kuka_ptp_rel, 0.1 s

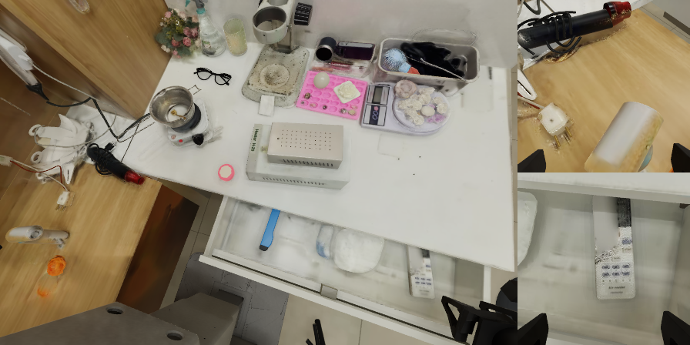R joints -11 -114 65 114 -96 -9 7, 312 -577 41, 40 15 -90, 12 -99 -11, 71. L joints -49 5 65 -130 11 17 86, 160 471 146, 67 -48 -56, -59 -81 -2, 77. Camera 323 -211 613, 27 20 -94, 27 -95 -13

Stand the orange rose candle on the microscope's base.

R: GRIP(71.6)
L: PTP_REL {A1 -0.63, A2 -0.36, A3 0.14, A4 0.09, A5 -0.18, A6 -0.71, A7 0.18}
L: GRIP(76.2)
